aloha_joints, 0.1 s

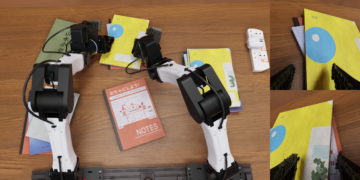R joints 28 133 79 16 12 36, 540 -10 33, 81 19 -56, -4 -93 -37, 52. L joints -4 132 80 13 27 -6, 564 142 32, 66 -50 -56, -33 -87 38, 51. Camera 32 35 897, 32 -1 -95, -3 -100 0
[-0.069, 2.310, 1.393, 0.230, 0.471, -0.110, 0.57, 0.482, 2.325, 1.381, 0.284, 0.212, 0.626, 0.58]

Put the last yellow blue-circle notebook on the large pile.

[-0.095, 2.303, 1.377, 0.243, 0.493, -0.125, 0.57, 0.524, 2.323, 1.388, 0.278, 0.242, 0.651, 0.57]
